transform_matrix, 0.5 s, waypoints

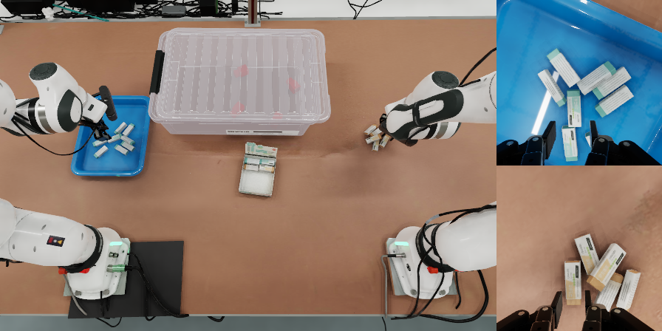R 410 -499 26, 2 0 -100, 56 83 1, 30. L 407 554 64, -1 -1 -100, -92 -39 1, 42. Camera -82 21 1040, 35 1 -94, 0 -100 -1
right matrix: -0.825 0.565 0.018 0.410 0.565 0.825 0.000 -0.499 -0.015 0.010 -1.000 0.026; gripper: 0.030
left matrix: 0.390 -0.921 -0.010 0.407 -0.921 -0.390 -0.006 0.554 0.002 0.012 -1.000 0.064; gripper: 0.042

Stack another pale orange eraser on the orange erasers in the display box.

right matrix: -0.824 0.566 0.018 0.411 0.566 0.825 0.001 -0.500 -0.014 0.011 -1.000 0.020
left matrix: 0.390 -0.921 -0.012 0.407 -0.921 -0.390 -0.006 0.554 0.001 0.013 -1.000 0.064
